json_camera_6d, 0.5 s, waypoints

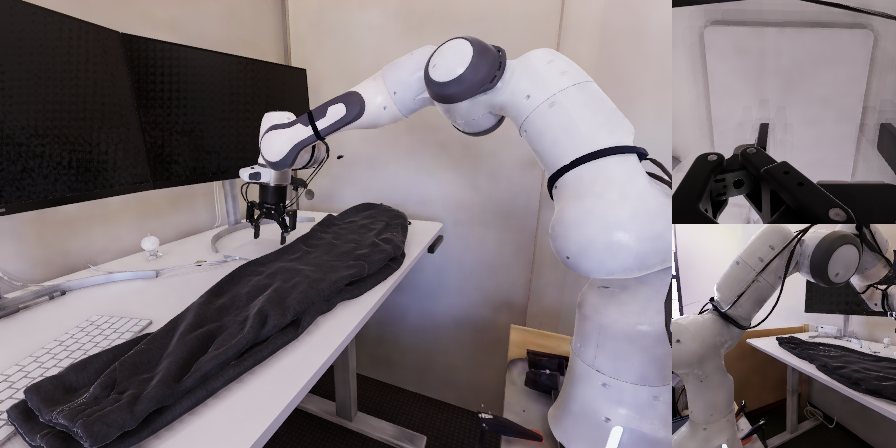R -187 46 926, -12 95 28, 94 20 -27, 79. Camera 297, -4 -97 -25
{"arm": {"position": [-0.187, 0.046, 0.926], "rotation": [0.310, -0.237, 0.921, 0.943, 0.196, -0.268], "gripper": 0.079}}

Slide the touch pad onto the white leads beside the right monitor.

{"arm": {"position": [-0.188, 0.061, 0.935], "rotation": [0.336, -0.259, 0.906, 0.936, 0.200, -0.290], "gripper": 0.080}}
